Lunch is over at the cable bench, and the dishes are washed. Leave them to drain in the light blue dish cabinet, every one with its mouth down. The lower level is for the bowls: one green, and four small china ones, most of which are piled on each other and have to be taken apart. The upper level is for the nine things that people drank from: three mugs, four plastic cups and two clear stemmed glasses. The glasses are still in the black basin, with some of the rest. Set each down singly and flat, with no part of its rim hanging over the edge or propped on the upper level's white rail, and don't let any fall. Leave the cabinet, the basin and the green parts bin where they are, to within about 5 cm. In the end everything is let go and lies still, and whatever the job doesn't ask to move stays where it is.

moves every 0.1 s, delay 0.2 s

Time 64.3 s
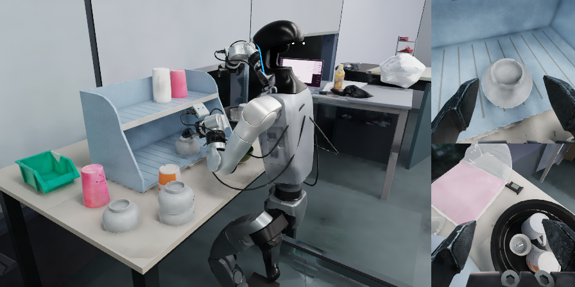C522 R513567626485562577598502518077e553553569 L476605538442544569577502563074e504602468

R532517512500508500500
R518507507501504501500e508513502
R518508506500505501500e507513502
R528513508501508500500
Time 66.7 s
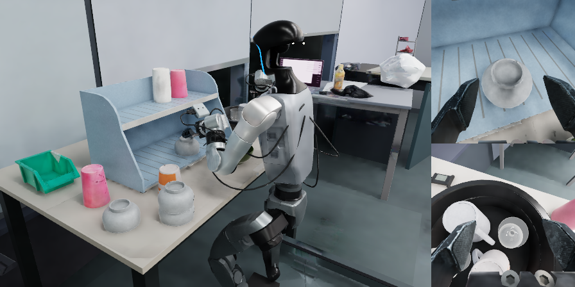C522 R555593632516566574598501478077e576576568 L476605538442544569577502563074e504602468

R505500500
R503499501
R503498501
R503498501
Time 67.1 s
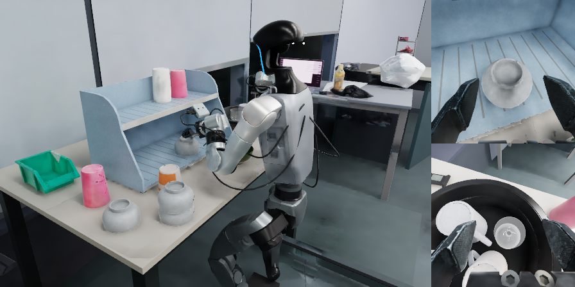C522 R556594632518565574597501476077e576578568 L476605538442544569577502563074e504602468

R503498500
R503498500
R502498500
hold
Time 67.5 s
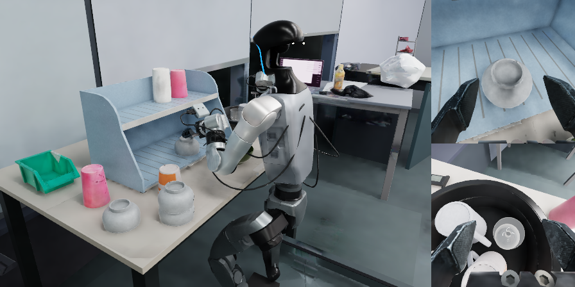C522 R557594632518565574597500476077e576578567 L476605538442544569577502563074e504602468

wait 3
R501509500
R501519500
R501526501
R500527501
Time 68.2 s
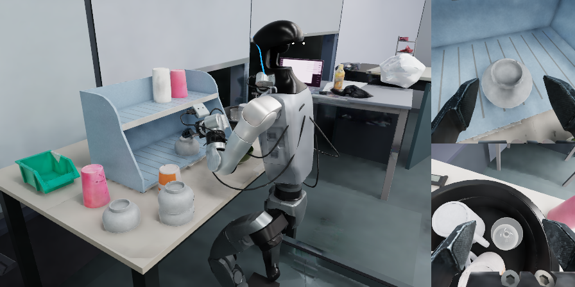C522 R557596632519564574597499476077e577578567 L476605538442544569577502563074e504602468

R499526502
R499525503
R500522503
R502520502
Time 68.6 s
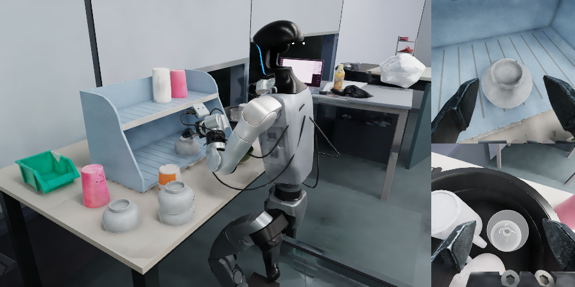C522 R557605632518564575597500476077e578582565 L476605538442544569577502563074e504602468

R501515501
R501512501
R501508500499500500460
R501506499499500500460
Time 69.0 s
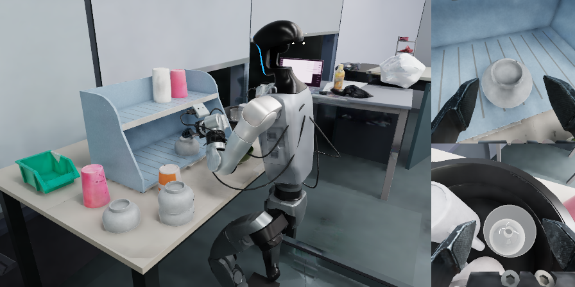C522 R558610633518564575597501476077e577584564 L476605538442544569577502563074e504602468

R500505499499500500473
R500504499499500500484
R500504499499500500484
R500504499499500500484
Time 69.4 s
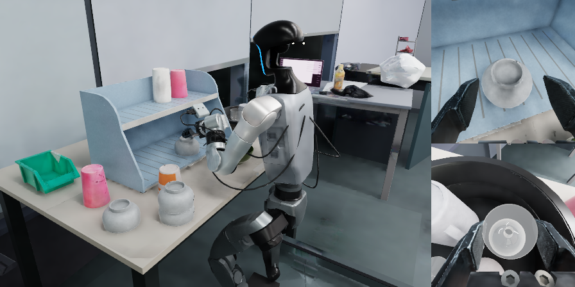C522 R558611633518564575597501476052e577584564 L476605538442544569577502563074e504602468

R500500499
R500495499
R500487499
R500479500
R498471501
R497467501
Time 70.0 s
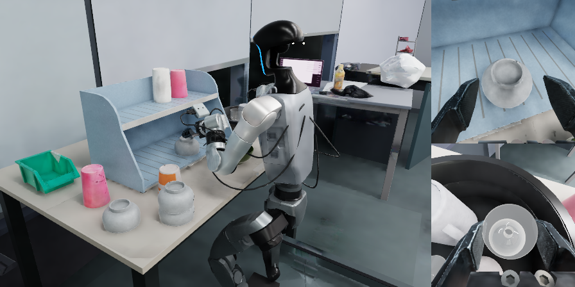C522 R558610633519565574597499476052e577584564 L476605538442544569577502563074e504602468

R498476501
R498486501
R498493501
R498493501
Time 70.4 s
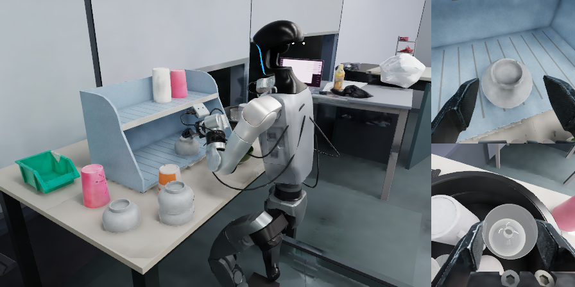C522 R558602633519565574597499476052e577580566 L476605538442544569577502563074e504602468

R499494501
R499494501
R498495501
R499496501
R499497500
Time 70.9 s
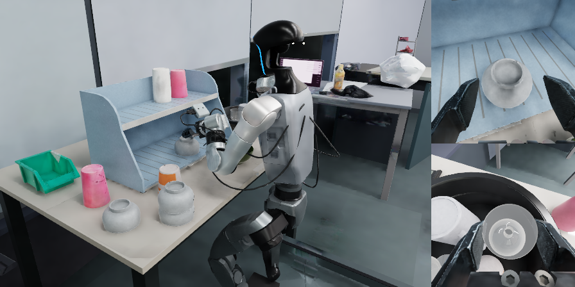C522 R558601633519565574597500476052e577580566 L476605538442544569577502563074e504602468

hold
hold
hold
hold
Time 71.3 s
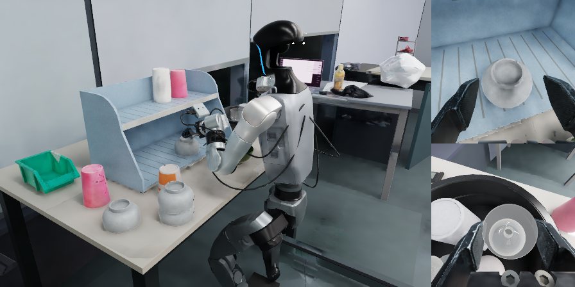C522 R558600633518564575597500476052e577579567 L476605538442544569577502563074e504602468

R497489503501496499490
R494478506501492498490
R489465509501488497490
R487462510500485496490
R486461510500483495490
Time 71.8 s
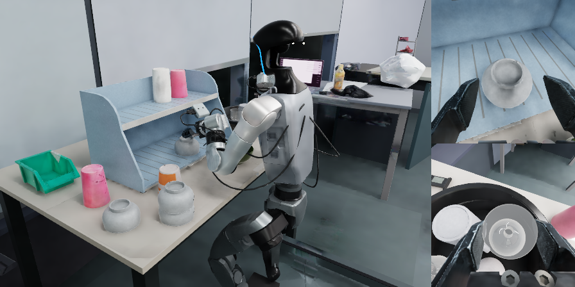C522 R556594635514562577598500482052e577576568 L476605538442544569577502563074e504602468

R488463509499483494490
R488467506499484493490
R490473504499486492490
R488478500499486492490
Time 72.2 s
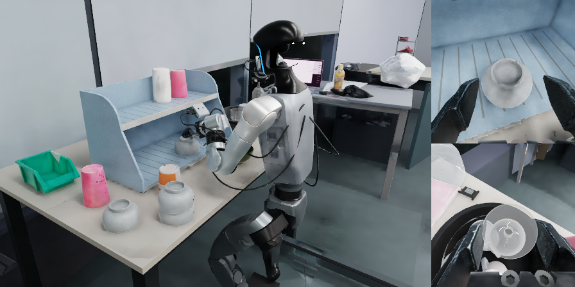C522 R548572639495558581600500506052e573560570 L476605538442544569577502563074e504602468

R487478498499486492490
R482477493499485492490
R477477490499484492490
R469478484499481493490
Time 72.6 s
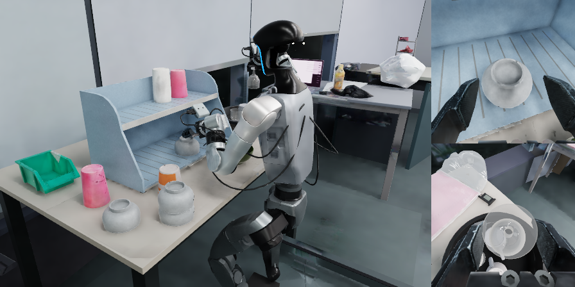C522 R541558638479556581596497526052e568547569 L476605538442544569577502563074e504602468

R465478480500480493490
R469482479500483494490
R471486480500485495490
R471487480500486496490
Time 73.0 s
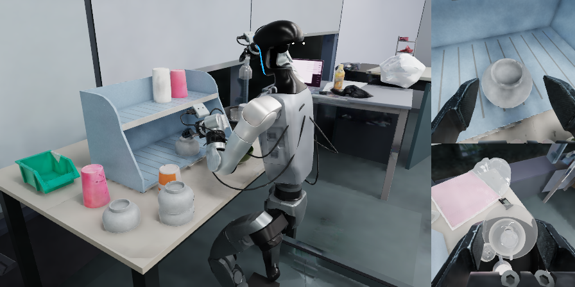C522 R531548632463555575588495547052e563539566 L476605538442544569577502563074e504602468

R471487478501486497490
R471487477501486497490
R470486476501486497490
R470486474501485497490
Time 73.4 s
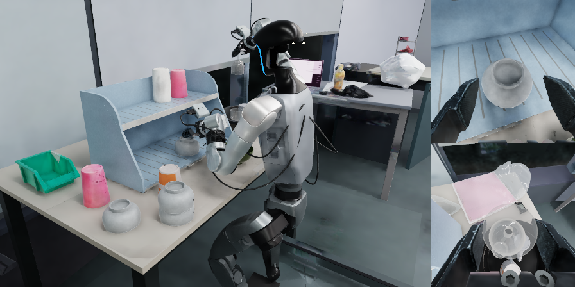C522 R521542624451556567578495562052e559534564 L476605538442544569577502563074e504602468

R472489474500486497490
R474489474501486497490
R473490471501486497490
R474491470501486497490
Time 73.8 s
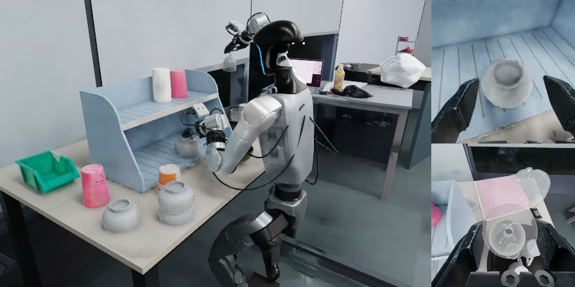C522 R511537614439556556565495576052e556530561 L476605538442544569577502563074e504602468

R473491468500486497490
R473493466500486497490
R476496468500486497490
R476497467500486498490
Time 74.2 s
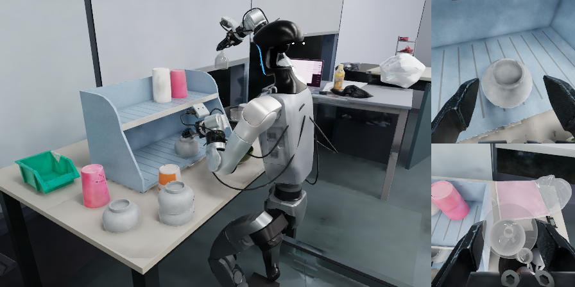C522 R502534603430557543550495587052e553528558 L476605538442544569577502563074e504602468

R472500464500485498490
R470503462500484498490
R470506462499484498490
R480505475499490498490
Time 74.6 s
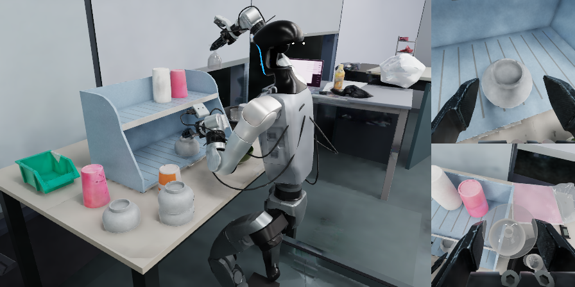C522 R493533591424558529533495594052e550527556 L476605538442544569577502563074e504602468

R479508478499491498490
R476513476499489498490
R471517471499487499490
R478510477500490500490
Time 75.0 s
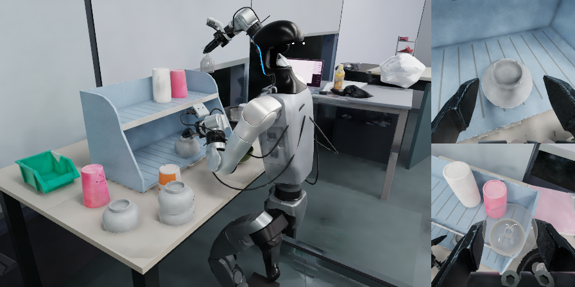C522 R487536584423560520522496598052e548528555 L476605538442544569577502563074e504602468

R479511479499491500490
R476517479499490499490
R472523475499488499490
R480513480500491500490
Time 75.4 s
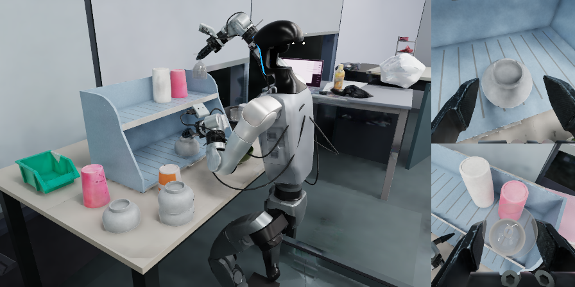C522 R480541577422562510510497599052e544531556 L476605538442544569577502563074e504602468

R481513482499492500490
R479516481499491500490
R477520480499491499490
R483512486499494500490
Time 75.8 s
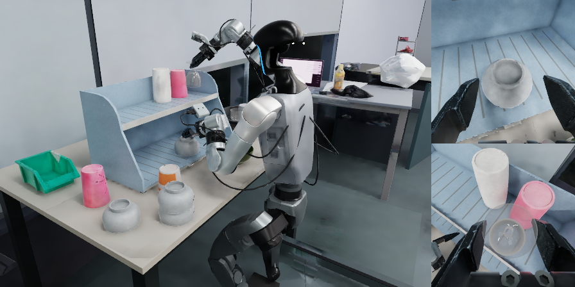C522 R472550569423564498497499600052e540535556 L476605538442544569577502563074e504602468

R487510489499495501490
R489511491499496501490
R490511490500496500490
R490506490500496501490e497500498
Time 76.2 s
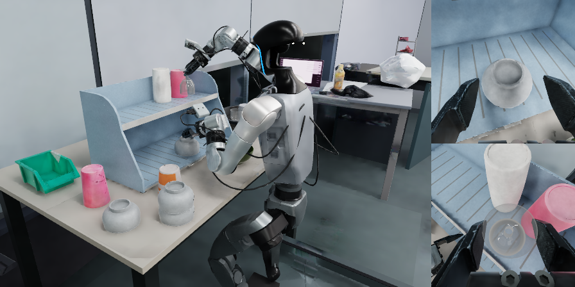C522 R467556566424564493491501600052e537538556 L476605538442544569577502563074e504602468

R492505491500496501490
R495506494
R497505497
R497507497
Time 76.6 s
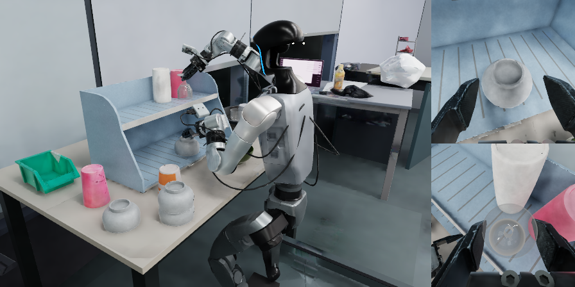C522 R466558564424564490488501599052e537540556 L476605538442544569577502563074e504602468

R497505496
R497502496
R498501497
R498501497
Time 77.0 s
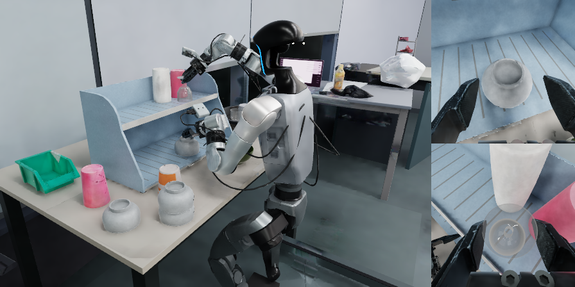C522 R465561564424564490488500599052e537541558 L476605538442544569577502563074e504602468

R498501497
R498501497
R498501497
R498501498
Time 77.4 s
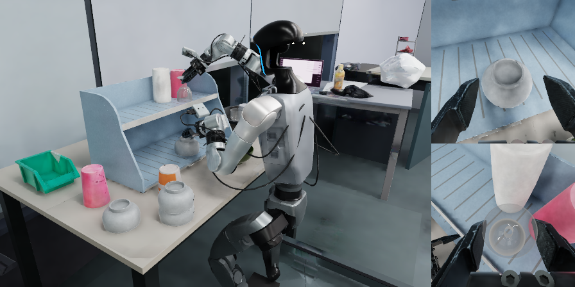C522 R465561564423564490487500599052e538542558 L476605538442544569577502563074e504602468

R499501498
hold
hold
hold
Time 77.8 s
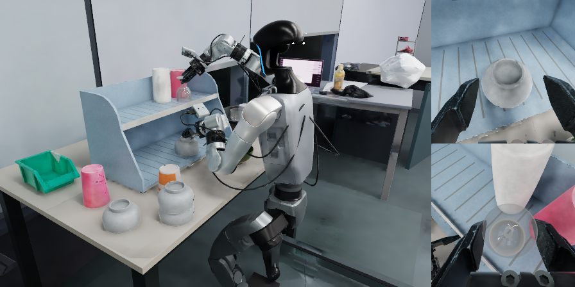C522 R465561564423563490487500599052e537542558 L476605538442544569577502563074e504602468

R500501499500500499525
R500500500500500499525
R500499501500501500518
R500497502
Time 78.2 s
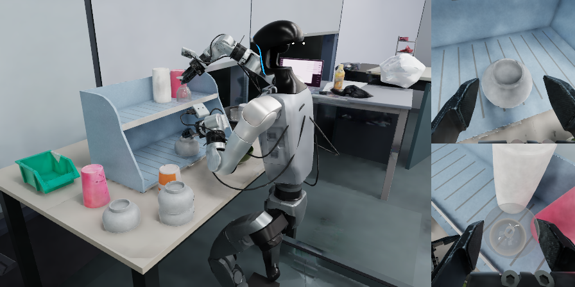C522 R465562563424564489486501599073e537542558 L476605538442544569577502563074e504602468

R500497501
R500498500
hold
R506492501 L496500489501499500500
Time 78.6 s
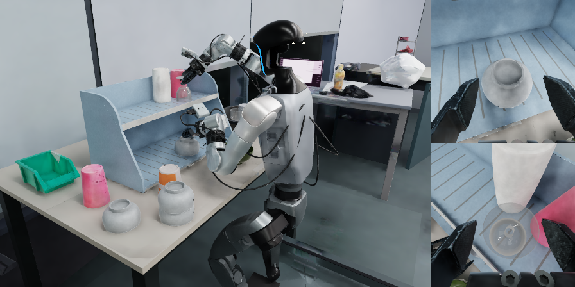C522 R465561563424564490488500599076e537542558 L476605538442544569577502563074e504602467

R512485502 L492500478
R517478501 L488498468503498501500
R519477499 L487497466504498500500
R515484501 L489496472505498500500
